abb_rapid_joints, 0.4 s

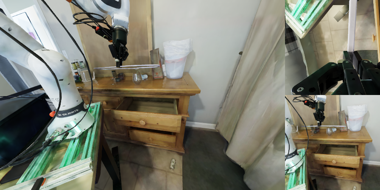R joints 32 -34 -13 -146 -18 91 73, 282 29 233, -26 -30 -92, 66 64 -39, 11. Camera 247 -493 299, 24 86 -46, 94 -32 -10
MoveAbsJ [32.2,-34.1,-13.0,-145.6,-17.6,91.4,73.0], vmax, fine, tool0;
g_MoveTo 10.8;

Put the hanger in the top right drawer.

MoveAbsJ [28.0,-29.2,-14.8,-146.0,-26.5,89.7,63.0], vmax, fine, tool0;
g_MoveTo 0.0;
